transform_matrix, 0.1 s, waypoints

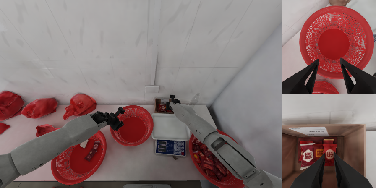R 732 -212 67, 49 -5 -87, -9 -100 1, 25. L 517 218 190, 35 -35 -87, -71 -71 0, 61. Base. Camera 159 61 912, 66 0 -75, 0 -100 0
right matrix: 0.870 -0.089 0.485 0.732 -0.073 -0.996 -0.052 -0.212 0.488 0.010 -0.873 0.067; gripper: 0.025
left matrix: 0.615 -0.707 0.350 0.517 -0.614 -0.708 -0.349 0.218 0.494 -0.001 -0.869 0.190; gripper: 0.061
base: 0.000 0.000 0.000

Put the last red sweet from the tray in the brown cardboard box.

right matrix: 0.870 -0.090 0.485 0.732 -0.073 -0.996 -0.054 -0.211 0.488 0.011 -0.873 0.066; gripper: 0.040
left matrix: 0.618 -0.710 0.338 0.517 -0.617 -0.704 -0.351 0.217 0.488 0.008 -0.873 0.190
